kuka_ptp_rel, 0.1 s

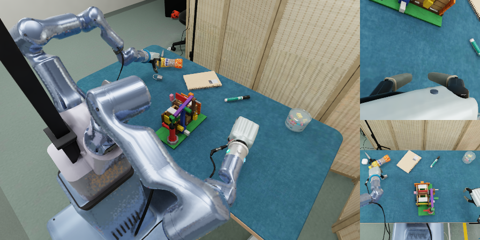R joints -8 -82 49 -82 -131 44 24, 377 -322 165, 29 50 -82, 89 18 42, 25, tips -6 72 133, -4 121 140, -12 86 85, -30 85 81, -49 91 78. L joints -72 -88 -1 -62 -22 49 38, 554 303 78, 13 -23 -96, 86 51 -1, 39, tips -8 64 135, -6 126 143, 5 86 86, 23 87 81, 41 93 79. Camera -130 -521 780, 49 47 -73, 68 -73 0

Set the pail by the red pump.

R: GRIP(30.1)
L: PTP_REL {A1 0.07, A2 -0.45, A3 0.10, A4 1.34, A5 -0.36, A6 -0.80, A7 0.32}
L: GRIP(44.7)
